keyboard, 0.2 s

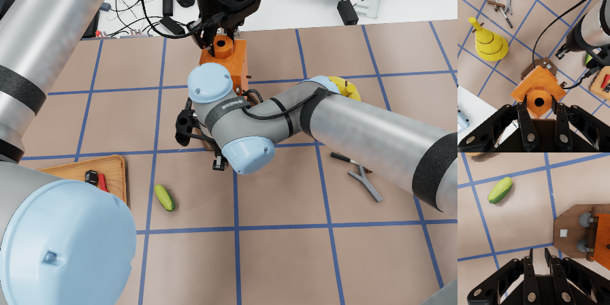R -47 708 313, 1 100 -1, 15 1 99, 30. L -45 511 512, 0 100 1, -81 1 -59, 53. Camera 798, -5 91 42, 100 5 0

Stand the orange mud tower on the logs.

R> x1 L> f2 x40
